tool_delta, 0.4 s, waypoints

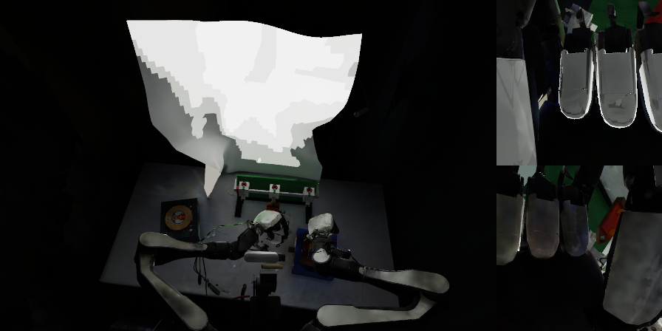R 270 1114 411, -14 99 3, -8 1 -100, 22, tips 44 96 68, 47 48 74, 26 76 7, 41 75 -7, 54 72 -21. L 134 1126 430, 93 21 -29, 30 -1 96, 0, tips 46 -83 63, 44 -57 65, 25 -71 7, 30 -78 -17, 50 -69 -22. Camera 1288, -1 83 56, 100 2 0

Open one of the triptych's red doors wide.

R500500500500500500506t500500500i500501500 L505502505487479474500r500500500
